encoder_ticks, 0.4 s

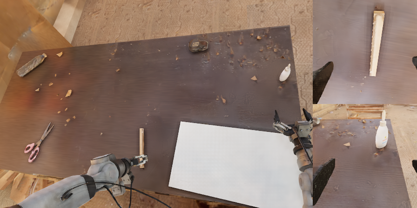R joints -79 79 33 114 12 -20 -5, 538 -217 103, 96 12 -27, 12 -99 -2, 100. L joints 62 37 14 -134 46 -6 19, 287 408 104, 38 4 -92, -25 96 -7, 100. Camera 162 14 1018, 37 32 -87, 14 -95 -29
1154,2943,2422,3342,2186,1818,1991,100,2755,2472,2202,521,2574,1982,2260,100

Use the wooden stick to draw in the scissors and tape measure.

1154,2943,2422,3342,2186,1818,1991,100,2732,2506,2255,496,2642,1953,2254,100
